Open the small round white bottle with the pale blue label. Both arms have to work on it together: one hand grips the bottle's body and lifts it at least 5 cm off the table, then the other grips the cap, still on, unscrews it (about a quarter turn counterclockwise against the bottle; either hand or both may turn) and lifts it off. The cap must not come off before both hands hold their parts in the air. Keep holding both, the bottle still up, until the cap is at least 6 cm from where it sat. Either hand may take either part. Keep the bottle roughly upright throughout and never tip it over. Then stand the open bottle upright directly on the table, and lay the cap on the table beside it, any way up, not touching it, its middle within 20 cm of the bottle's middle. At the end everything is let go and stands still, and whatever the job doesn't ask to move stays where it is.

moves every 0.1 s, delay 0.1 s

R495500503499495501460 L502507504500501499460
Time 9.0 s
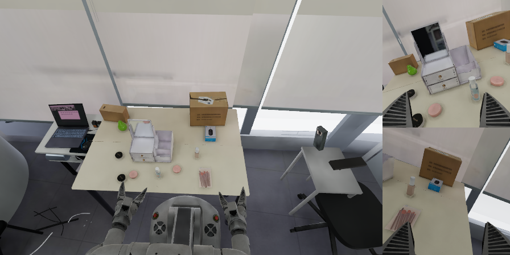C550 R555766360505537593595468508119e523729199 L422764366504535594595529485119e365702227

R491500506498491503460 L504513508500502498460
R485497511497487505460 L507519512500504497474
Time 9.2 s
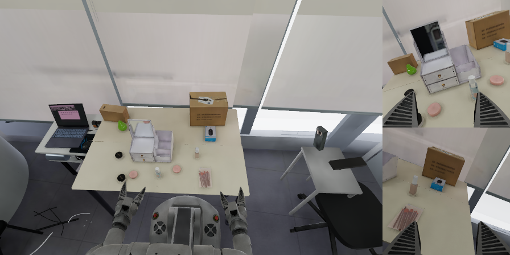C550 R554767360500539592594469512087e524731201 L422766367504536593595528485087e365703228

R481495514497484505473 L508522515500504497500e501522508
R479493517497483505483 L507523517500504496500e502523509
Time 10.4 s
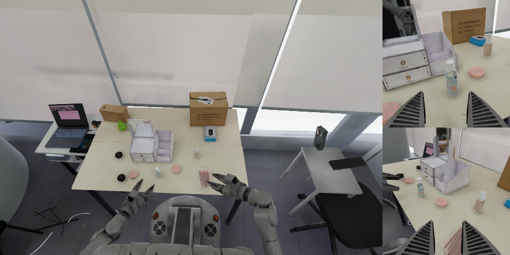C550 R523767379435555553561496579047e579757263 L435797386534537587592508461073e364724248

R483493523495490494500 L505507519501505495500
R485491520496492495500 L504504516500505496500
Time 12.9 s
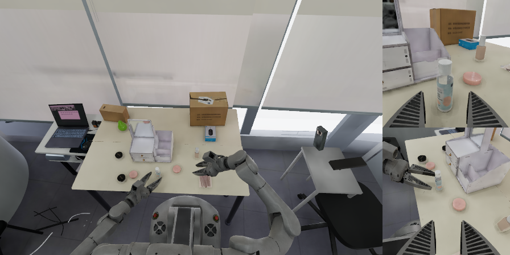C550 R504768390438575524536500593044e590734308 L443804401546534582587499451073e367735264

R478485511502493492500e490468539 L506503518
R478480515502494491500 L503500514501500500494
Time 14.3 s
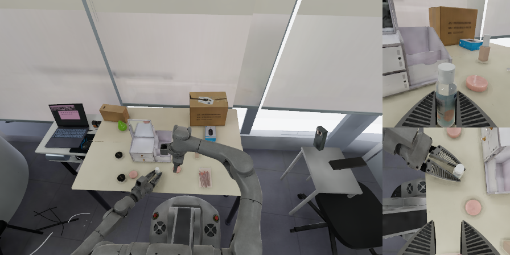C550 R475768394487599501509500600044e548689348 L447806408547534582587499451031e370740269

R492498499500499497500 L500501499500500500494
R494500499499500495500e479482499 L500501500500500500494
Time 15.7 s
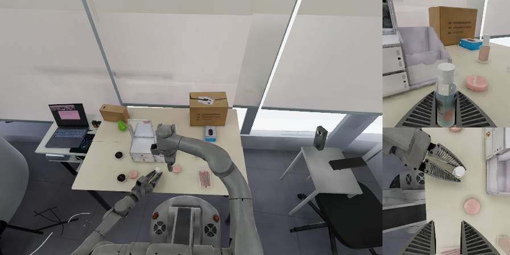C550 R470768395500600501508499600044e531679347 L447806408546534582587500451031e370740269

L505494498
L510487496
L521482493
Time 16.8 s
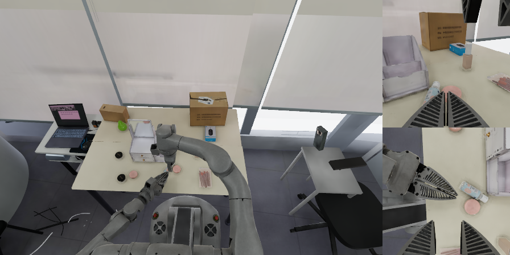C550 R470768395500600501508499600044e531679347 L462798402546535582587500451000e371741267

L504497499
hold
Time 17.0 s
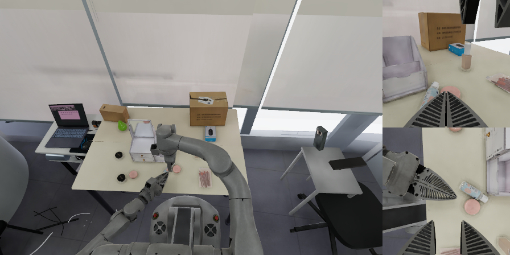C550 R470768395500600501508499600044e531679347 L462797401546535582587500451000e371741267

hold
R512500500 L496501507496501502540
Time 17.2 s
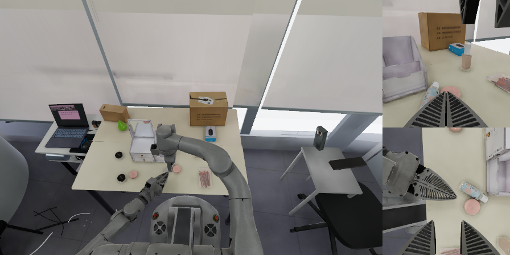C550 R470768395500600501508499600044e531679347 L462797401546535582587500451000e371741268

R523500500 L492503514492502504540
R533499502 L492500519491504506528
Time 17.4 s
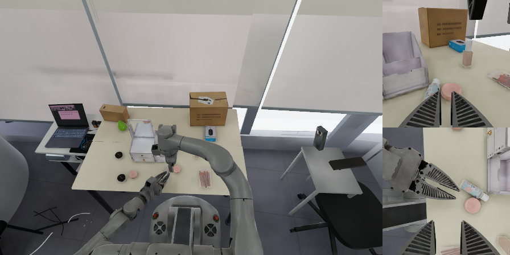C550 R473768394500600501507499600044e534678347 L461799403546539580587499450026e370740270

R537498501e534484501 L493501519490505507510
R529498501e526483499 L494498516492503505505
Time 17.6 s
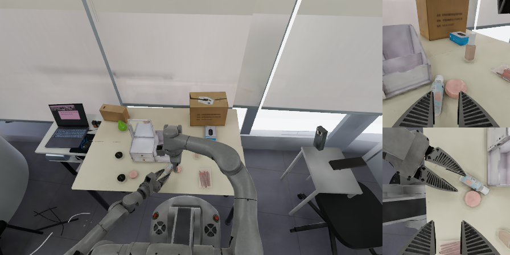C550 R480769393500600500507500600044e540677347 L460801405546548575585500448042e369739275

R525495505 L496498514493502505500
R525497503 L499500511492503504500
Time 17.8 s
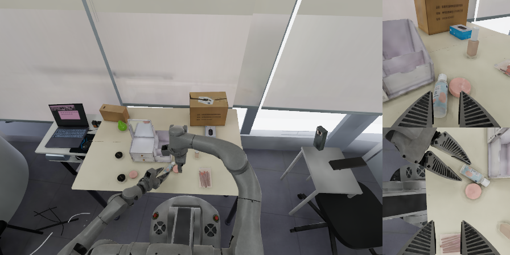C550 R485768393500600500507500600044e546674347 L459801408545554571584500446044e369737281

R524499502 L498498512494502504500
R519499502 L499498510495502503500
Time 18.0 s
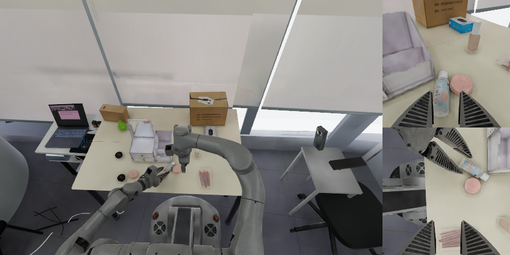C550 R490768393500600500507500600044e550673346 L458802410544560567583500445044e369737286

R516499501e512487496 L501498507496502502500
R513499501e508486496 L502497505497501502500
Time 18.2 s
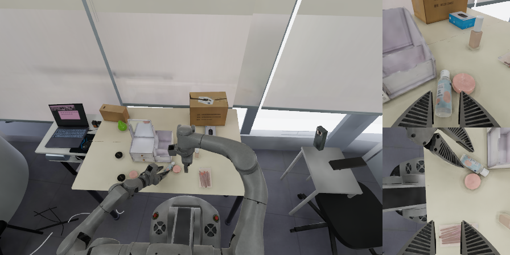C550 R494768393500600500508500600044e553672346 L457803411543563564583501444044e370736290

R509495504 L503498503497501501500
R508498502 L502498503497501500500
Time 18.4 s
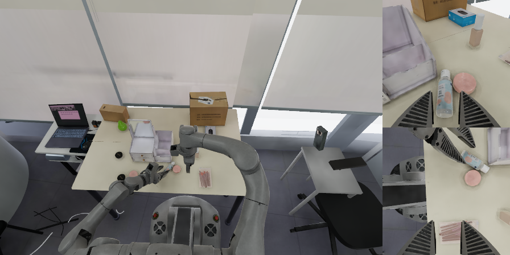C550 R496768393500600500507500600044e555669345 L457803412542565563582501443044e370736293

R507499501 L503499503
R506499501 L504499502498501500500
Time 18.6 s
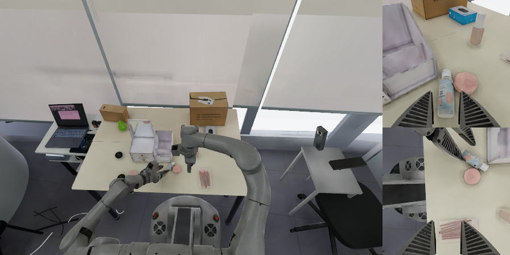C550 R498768393500600500507500600044e557669344 L457803412542567562582501443044e371735295

R506500501 L504499501
R506500501e502492498 L503498502498501500500
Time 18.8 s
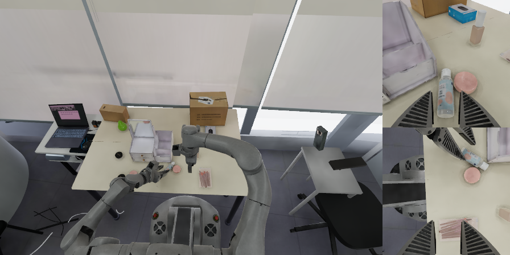C550 R499768393500600500507500600044e557668344 L457803412542568561582501443044e371735296

R506500502e501491497 L503499501
R502496503 L503498501
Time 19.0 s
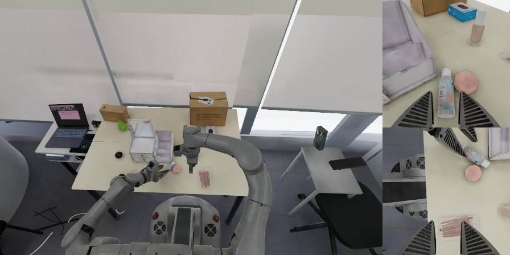C550 R500768393500600500508500600044e558667344 L457804413541569560582501442044e371735297

R501498502 L504499499
L504499499
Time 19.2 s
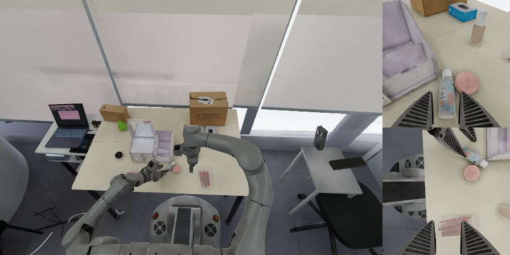C550 R500768393500600501507499600044e558666343 L457803413541569560582501442044e372735298

L504499499
L504499499
L503499500
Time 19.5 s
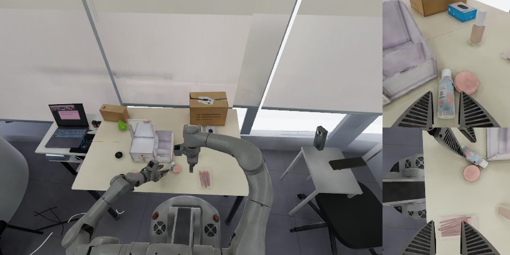C550 R500768393500600501507499600044e558666343 L458804413542569559582501442044e372735298

L502499500
hold
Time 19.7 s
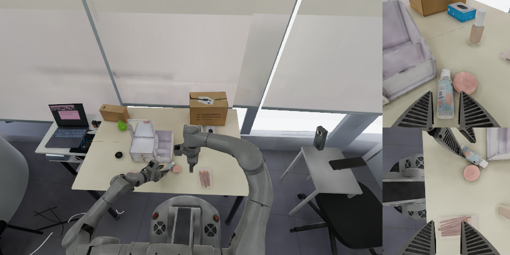C550 R500768393500600501507499600044e558666343 L458804413542569559581500442044e372735298

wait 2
L501505502496500503500
L501512504493499505500
L499511508493499506500
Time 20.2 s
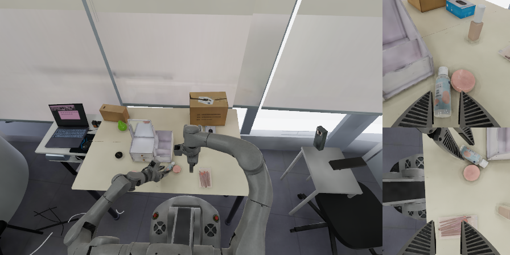C550 R500768393500600501508499600044e558666343 L459806412541572556581499442044e373736301

L500510507493499505500
L499507507494499505500e507489527
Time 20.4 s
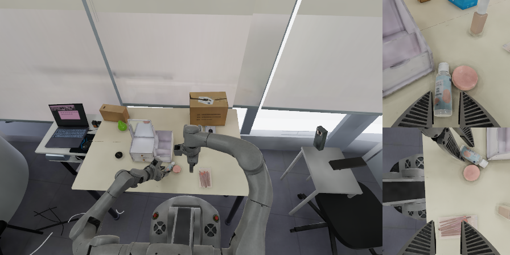C550 R500768393500600501508499600044e558666343 L459809413537577552582500442044e376736306

L499503505497500503500e499485519
L493499509496499505500
